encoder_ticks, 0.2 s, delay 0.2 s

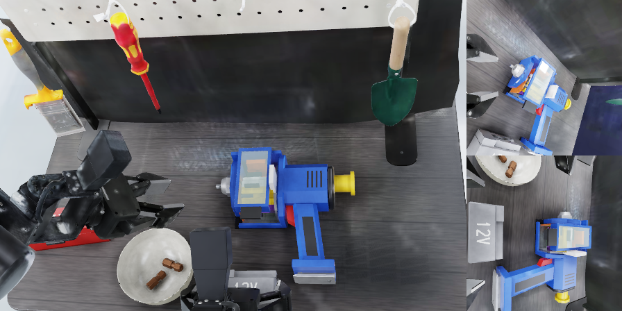R joints -27 -29 78 -99 -79 10 -66, 387 -33 88, 63 3 -78, 6 -100 1, 107. L joints -16 26 -34 -96 4 43 -32, 497 86 140, 44 -55 -71, -81 -58 -6, 40. Camera 154 -200 856, 49 23 -84, 12 -97 -19
1738,1713,2932,927,1147,2164,1303,107,1867,2342,1661,954,2088,2542,1684,40

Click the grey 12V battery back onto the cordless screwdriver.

1729,1716,2914,921,1037,2232,1270,106,1902,2253,1694,991,2102,2476,1767,40
